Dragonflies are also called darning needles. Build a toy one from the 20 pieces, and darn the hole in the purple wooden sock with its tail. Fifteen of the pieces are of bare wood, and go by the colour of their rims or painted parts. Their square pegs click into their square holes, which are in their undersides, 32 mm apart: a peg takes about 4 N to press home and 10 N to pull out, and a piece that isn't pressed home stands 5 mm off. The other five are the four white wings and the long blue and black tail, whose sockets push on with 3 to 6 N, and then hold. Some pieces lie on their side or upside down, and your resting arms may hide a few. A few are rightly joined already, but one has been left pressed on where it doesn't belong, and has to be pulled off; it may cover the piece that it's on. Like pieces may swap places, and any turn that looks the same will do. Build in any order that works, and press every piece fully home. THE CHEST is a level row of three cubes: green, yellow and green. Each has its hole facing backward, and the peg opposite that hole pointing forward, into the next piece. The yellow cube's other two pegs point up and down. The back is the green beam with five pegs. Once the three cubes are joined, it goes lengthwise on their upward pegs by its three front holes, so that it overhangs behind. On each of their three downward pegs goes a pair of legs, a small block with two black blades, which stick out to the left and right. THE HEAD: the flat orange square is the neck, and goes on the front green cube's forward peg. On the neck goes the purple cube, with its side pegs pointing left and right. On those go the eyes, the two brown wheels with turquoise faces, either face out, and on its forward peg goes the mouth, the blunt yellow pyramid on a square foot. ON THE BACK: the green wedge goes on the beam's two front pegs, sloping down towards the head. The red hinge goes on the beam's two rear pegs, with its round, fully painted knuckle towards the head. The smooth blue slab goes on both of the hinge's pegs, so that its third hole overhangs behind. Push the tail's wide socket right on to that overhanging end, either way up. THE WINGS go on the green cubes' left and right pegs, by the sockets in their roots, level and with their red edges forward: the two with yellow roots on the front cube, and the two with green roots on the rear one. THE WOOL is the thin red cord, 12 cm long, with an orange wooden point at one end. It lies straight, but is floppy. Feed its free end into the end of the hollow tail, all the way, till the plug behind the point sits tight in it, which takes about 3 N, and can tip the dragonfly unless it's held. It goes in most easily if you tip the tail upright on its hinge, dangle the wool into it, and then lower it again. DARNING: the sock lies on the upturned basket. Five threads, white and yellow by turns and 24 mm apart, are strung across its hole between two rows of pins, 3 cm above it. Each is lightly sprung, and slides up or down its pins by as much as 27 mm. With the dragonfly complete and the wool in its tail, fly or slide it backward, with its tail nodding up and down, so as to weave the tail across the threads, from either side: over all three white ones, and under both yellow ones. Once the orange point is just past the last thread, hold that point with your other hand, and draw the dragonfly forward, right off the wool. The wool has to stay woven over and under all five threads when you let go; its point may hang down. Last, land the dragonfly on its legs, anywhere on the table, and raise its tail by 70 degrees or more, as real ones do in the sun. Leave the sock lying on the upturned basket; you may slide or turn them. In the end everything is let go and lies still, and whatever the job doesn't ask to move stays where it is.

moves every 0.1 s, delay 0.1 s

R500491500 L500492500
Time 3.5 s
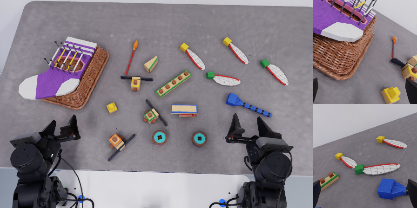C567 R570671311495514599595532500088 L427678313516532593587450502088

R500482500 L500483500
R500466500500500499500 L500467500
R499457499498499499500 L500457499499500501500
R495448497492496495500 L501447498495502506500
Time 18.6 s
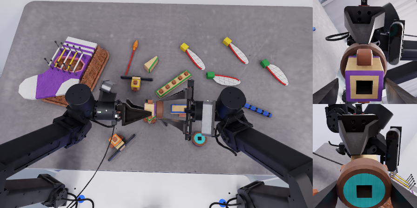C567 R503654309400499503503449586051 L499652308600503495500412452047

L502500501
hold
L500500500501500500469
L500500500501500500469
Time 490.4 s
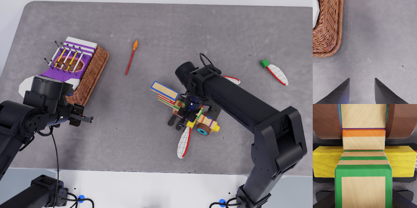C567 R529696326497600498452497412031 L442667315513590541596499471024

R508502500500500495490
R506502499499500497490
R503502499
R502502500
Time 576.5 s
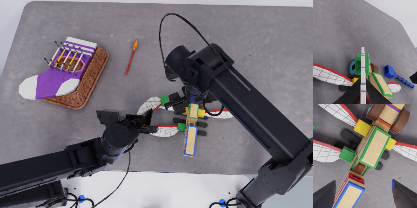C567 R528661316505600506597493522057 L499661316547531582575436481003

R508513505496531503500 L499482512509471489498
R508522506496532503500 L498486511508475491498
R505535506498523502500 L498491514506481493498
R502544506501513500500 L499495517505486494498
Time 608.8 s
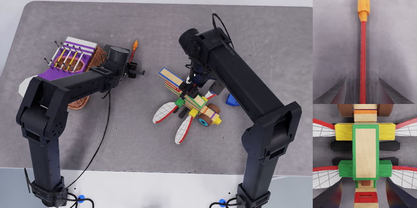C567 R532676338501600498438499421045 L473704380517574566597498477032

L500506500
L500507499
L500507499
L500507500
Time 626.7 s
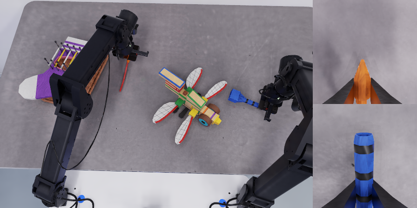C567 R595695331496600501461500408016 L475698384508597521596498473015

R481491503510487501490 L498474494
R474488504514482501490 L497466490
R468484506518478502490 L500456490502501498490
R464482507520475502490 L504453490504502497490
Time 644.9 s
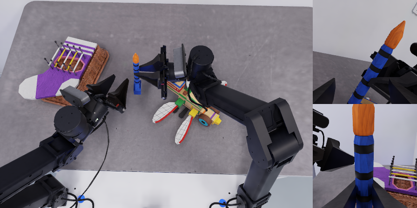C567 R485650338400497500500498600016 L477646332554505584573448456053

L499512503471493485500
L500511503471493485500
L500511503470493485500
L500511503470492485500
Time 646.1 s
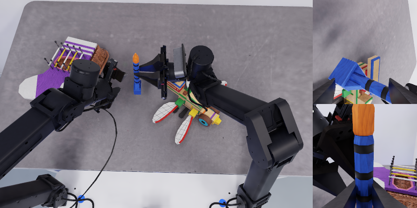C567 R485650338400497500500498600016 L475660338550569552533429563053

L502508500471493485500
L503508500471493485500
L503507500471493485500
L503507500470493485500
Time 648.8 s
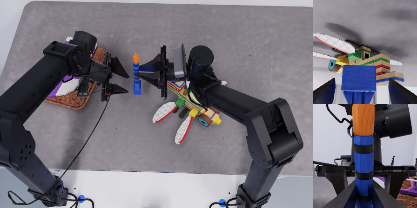C567 R485650338400497500500498600016 L478673341573569501497502600053

hold
hold
hold
hold
hold
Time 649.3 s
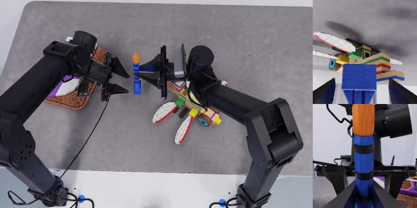C567 R485650338400497500500498600016 L478673340573568501496503600053

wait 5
L502499500501500501500
L505499499501501502500
L508498499502501504500
L510498498502500505500
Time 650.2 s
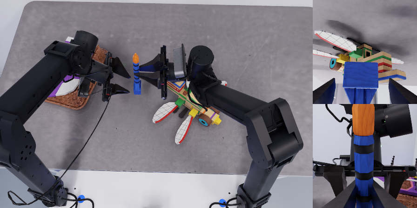C567 R485650338400497500500498600016 L480672340572569500497502600053

L508503499501500504500
L507506501
L507510503
L508512502
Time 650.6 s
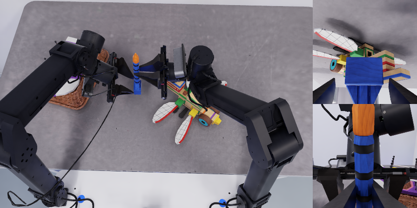C567 R485650338400497500500498600016 L483673339570571501498501600053

L507512502
L506509502
L504507502
L504507502
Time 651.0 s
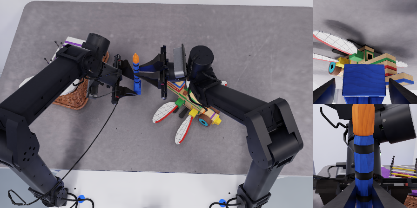C567 R485650338400497500500498600016 L485675339570571501498501600053

L504509502
L505510501
L504508501
L502505502
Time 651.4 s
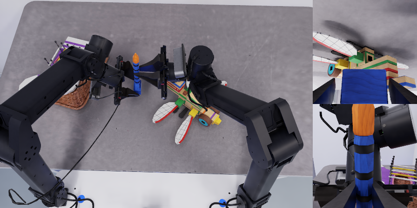C567 R485650338400497500500498600016 L487677339570571501498501600053

L500504502
L500503502500499501471
L500503502500499501471
L500503501501500501483
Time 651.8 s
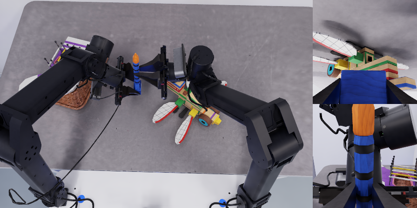C567 R485650338400497499499499600016 L487677339570571501497501600040

L500503501501500501485
L500503501500500501485
L500503501500500501485
L500503501
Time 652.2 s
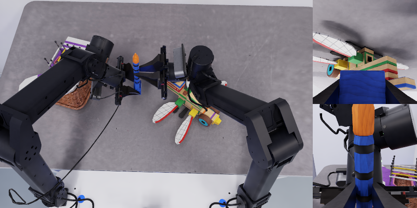C567 R485650338400497500500499600016 L487677340570571501497502600040

L500503501
L500503501
L500503501
L500503501
L500502500
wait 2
R500499500501500500515
R500499500501500500515
R500500500500500500512
hold
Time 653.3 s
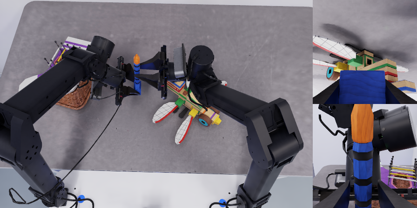C567 R485650338400497500501498600030 L487678340569572501497501600040

hold
R500501499
hold
R505502499
R511502499
R517502499
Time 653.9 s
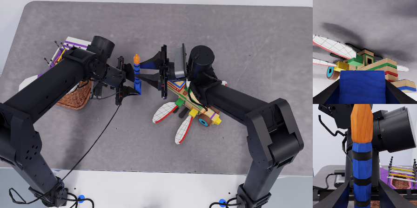C567 R487650338400497501501498600030 L487678340570572501497501600040

R519502498
R518502498
R515501498
R516502497498501498500 L500500501504502500490
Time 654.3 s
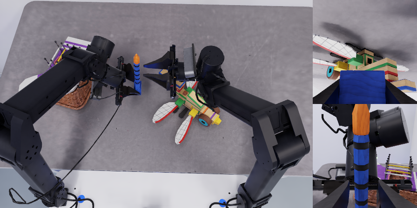C567 R494650338400497502502498600030 L487678340570572501497501600040

R518504496497504496500 L501500502507505499490
R528507496495510492527 L502500504514509498490
R536511498493515489527 L503499504519513497490
R541515501491519486515 L504498505524516497490
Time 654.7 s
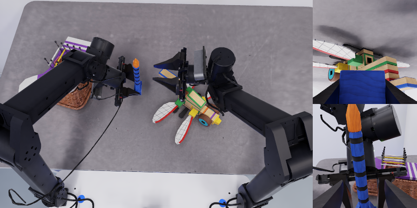C567 R505650337402507517517502599056 L488679340572569504508485599040

R543521502490521484500 L505497506528518497490
R538529503489521481500 L505497507530519497490
R533535503489520479500 L505496506530519498490
R526542503489517477500 L505495505531519498490
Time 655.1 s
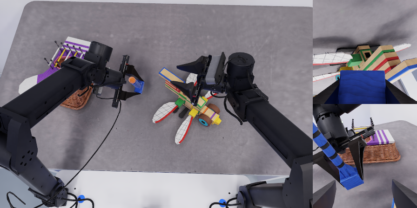C567 R518659338414532540544507589057 L489678342576564510528453584040

R523545504489515475500 L505495505532519498490
R515542505491512477500 L505494505532518499490
R510538506493509480500 L504494505533517499490
R507531505494507484500 L504492504533517500490
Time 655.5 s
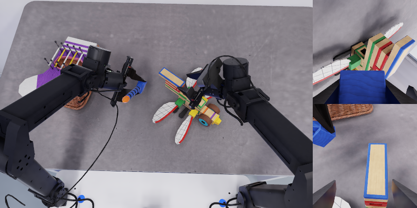C567 R523672340432556547558502581057 L490677342580558515541430558040

R505523504495505487500 L504492503533517500490
R503515502497503492500 L504492502534516501490
R502511501497502495500 L503491502534516501490
R500506500498501498500 L503490502534515501490
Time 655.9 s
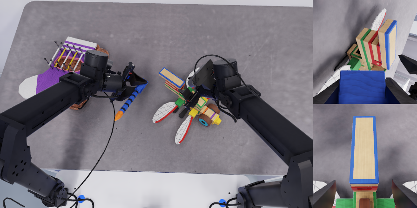C567 R525678342443566548563498578057 L491676342583552520549415520040

R499503499 L503490501535515501490
R499501498 L503490500535514502490
R499501498 L503489500536514502490
R499501498 L502488499536513502490
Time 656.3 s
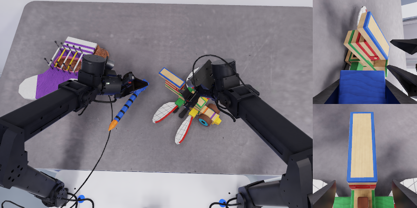C567 R525679342444567548563498577057 L492674340586544524550418472040

R499501498 L502488498536513502490
R499501498 L502487498536512503490
R499501498 L501487497536511503490
R499501498 L501487496536511503490
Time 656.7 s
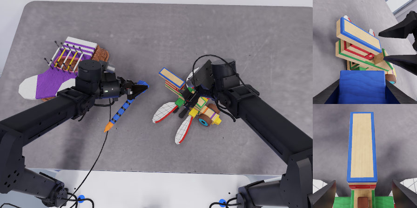C567 R525679342444567548563498577057 L492671338589536528545438436040

R499501499 L501487495536511503490
L501487494536510504490
L500486494537509504490
L499486493537508504490
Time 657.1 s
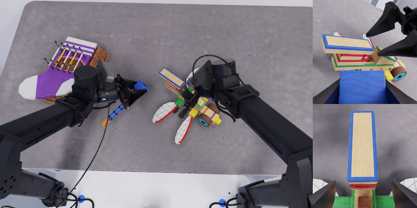C567 R525679342443567548563498578057 L491669335591528530538472412040

L500486492537508503490
L499486491536507504490
L499486490536507504490
L499486489537506504490
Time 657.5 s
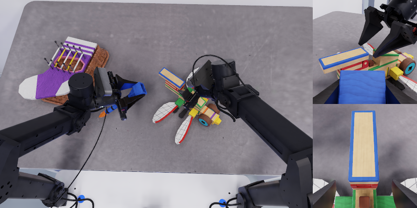C567 R525679341443567547563499578057 L490666331593519532530513406040

L498487488537505504490
L498486488537505504490
L498486487536504504490
L497487486536503504490
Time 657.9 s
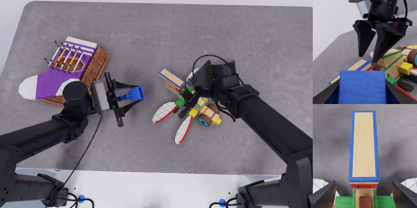C567 R524679341443567547563499578057 L489664326594510533523553418040

L497487485536503504490
L497487484536503504490
L496487484536502504490
L496488485533501504490
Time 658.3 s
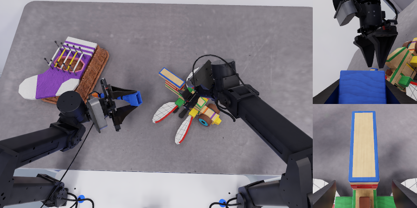C567 R524679341443567547563499578057 L487661320595501532517583447040

L496489487529500503490
L497492490523500502490
L498493492518500502490
L498494495513499501490
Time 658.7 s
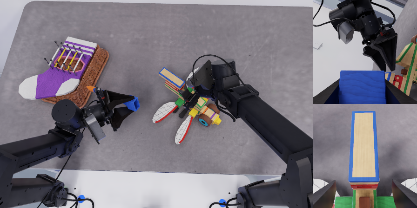C567 R524679341443567547563499578057 L486659316595495531515595471040

L499496496509499501490
L499497498505499500490
L500498499
hold
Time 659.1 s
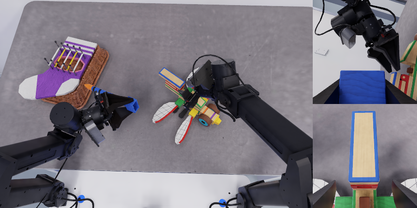C567 R524679341443567547563499578057 L486658315595494530514596476040

hold
hold
hold
hold
hold
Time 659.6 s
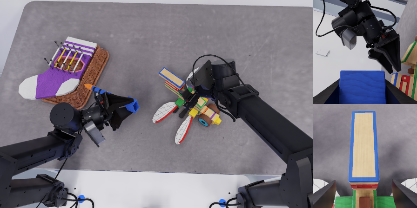C567 R524679341443567547563499578057 L486658315595493530514596477040

R497503502
R495506504
R491510507
R488512510502500499500
R487513512
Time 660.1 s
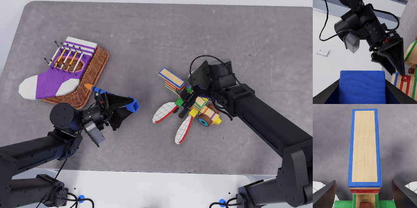C567 R521684344443568546562499578057 L486658315595493531514596477040

R487513512
R490511510
R492509509
R495504506
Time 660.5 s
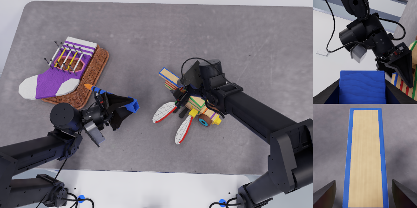C567 R518688347443568546562498578057 L486658315595493531514596477040

R498500503
R499499502501501499460
R500499502501501499460
R500500501500501499473
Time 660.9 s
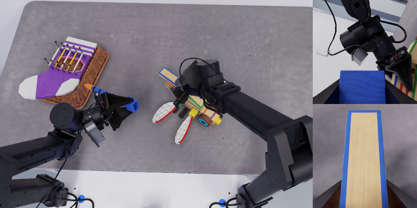C567 R517688347443568547562498578031 L486658315595493531514596477040

R500501500500501499485
R500501500500501499485
R500501500500501499485
R500499500
R500497500
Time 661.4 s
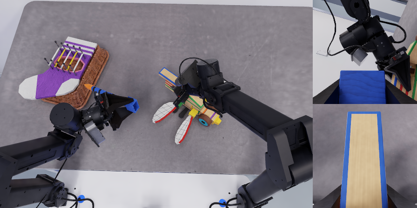C567 R517688347444568547563498578031 L486658315595493531515596477040

R501490500
R501484500
R500476501
R498470504503500501490
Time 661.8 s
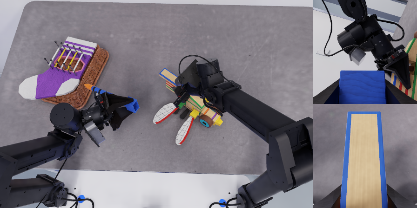C567 R518686346445570545563499578031 L486658315595493531515596477040

R498477504503500502490
R498487503503500501490
R499493502
R499492503
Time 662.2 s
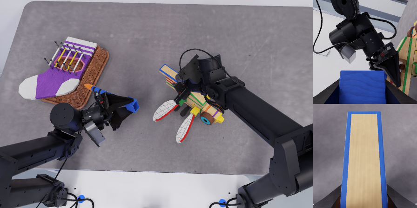C567 R518682347445570546563499578031 L486658315595493531515596477040

R498492503503500501490
R498492503503500501490
R498492503503500501490
R498492503503500502490
R498492503503500502490
R498493503503499501490
